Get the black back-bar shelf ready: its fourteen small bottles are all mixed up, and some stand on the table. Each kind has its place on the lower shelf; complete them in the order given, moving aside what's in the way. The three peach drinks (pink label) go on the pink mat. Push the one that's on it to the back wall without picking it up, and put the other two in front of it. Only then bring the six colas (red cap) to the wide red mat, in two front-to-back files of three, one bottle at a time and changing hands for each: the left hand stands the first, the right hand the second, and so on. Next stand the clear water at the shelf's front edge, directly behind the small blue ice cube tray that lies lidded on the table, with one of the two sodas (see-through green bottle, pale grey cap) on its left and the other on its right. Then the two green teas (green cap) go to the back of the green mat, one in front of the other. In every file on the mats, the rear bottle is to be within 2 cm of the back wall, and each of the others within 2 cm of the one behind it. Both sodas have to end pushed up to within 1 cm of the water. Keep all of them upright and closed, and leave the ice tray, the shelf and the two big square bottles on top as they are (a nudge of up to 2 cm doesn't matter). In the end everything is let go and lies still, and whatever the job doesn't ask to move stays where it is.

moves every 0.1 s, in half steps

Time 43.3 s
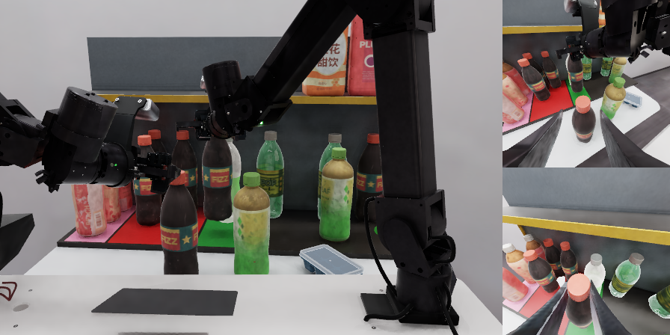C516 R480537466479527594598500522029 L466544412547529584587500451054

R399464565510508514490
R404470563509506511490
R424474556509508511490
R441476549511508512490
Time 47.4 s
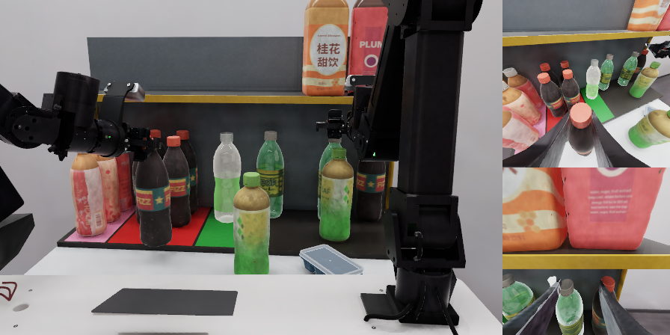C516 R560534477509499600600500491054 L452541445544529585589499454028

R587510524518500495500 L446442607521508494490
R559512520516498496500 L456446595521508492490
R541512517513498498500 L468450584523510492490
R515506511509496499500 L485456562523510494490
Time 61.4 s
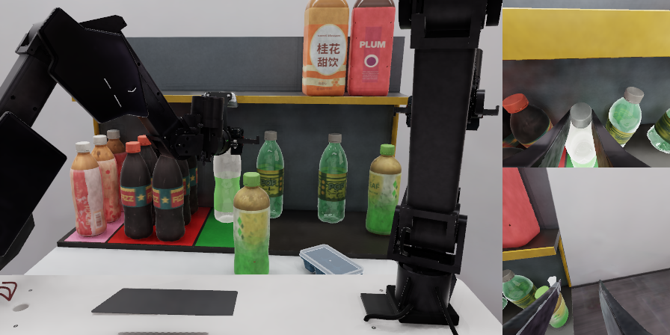C516 R595528456530521593595498470054 L487546488516514598599502484028

L526400489516500482490
L547400468516500482490
L581418441512504483490
L600434426509506484490
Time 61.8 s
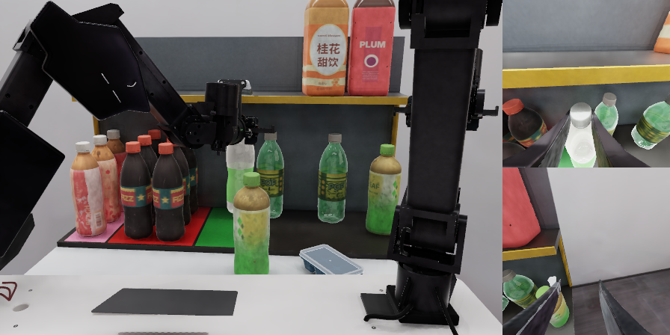C516 R594528456529521593596499471054 L497539480518512598598501482028

L611440425509504484490
L613450430507502483490
L612460436505498485490
L611462438504498487490
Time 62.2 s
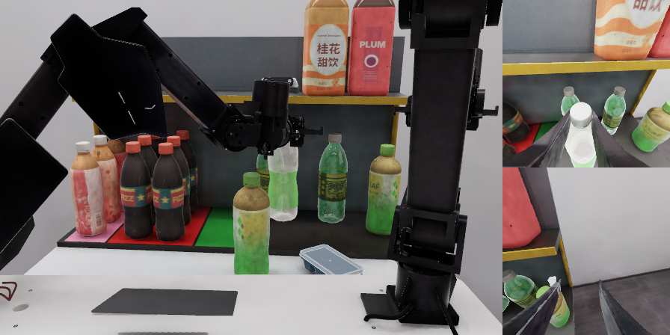C516 R594528456529521593596499471054 L521537465522512597598500478028

L604468442504498487490
L596472446504498487490
L570480461502496486490
L551484472502496486490
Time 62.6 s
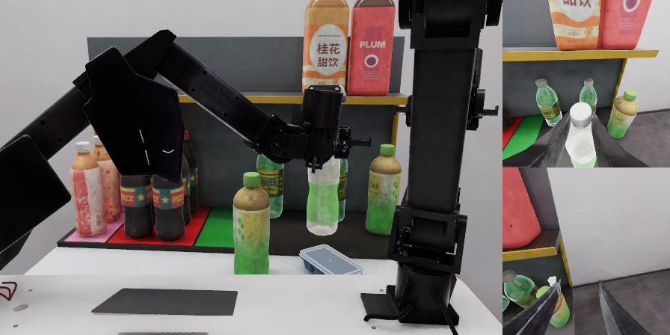C516 R594528456529521593596499471054 L539541454524512596597500476028

L521488492504494487490
L503488503505494485490
L493488508504494489490
L494488506502494492490
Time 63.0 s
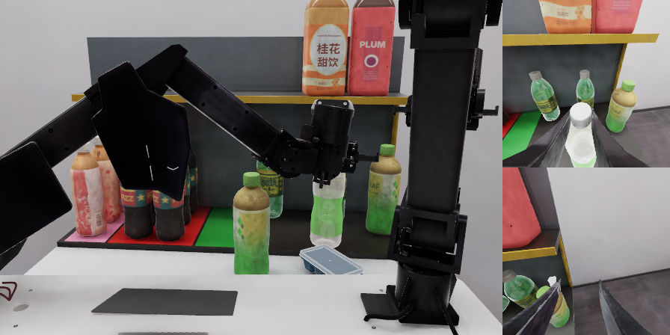C516 R594528456529521593596499471054 L541546453523513596597502477028

L494488505502496494527
L497496503501498498527
L497496503501498498519
L499496504
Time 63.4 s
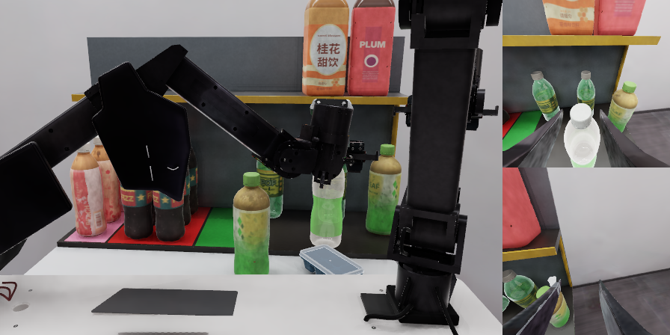C516 R594528456529521593596499471054 L540546453522513597597501478054

L499496502
L499496502
L499496502
L499496502
L499496502
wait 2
L499484504500502500500
L498470508
L493448517504506499500
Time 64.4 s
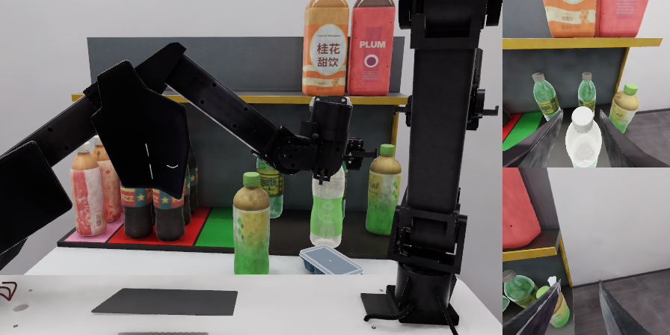C516 R594528456529521593596499471054 L540544455522513597597501478054

L487432523507508498500
L467432540509508497500
L451440552511510497500
L433460568514512496500
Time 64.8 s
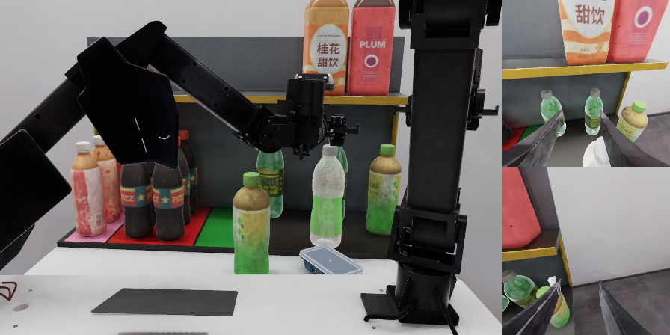C516 R594528456529521593596499471054 L532534463526508596597501474054

L422476577516512495500
L422496579521510494500
L422506577523508492500
L440514565526504491500
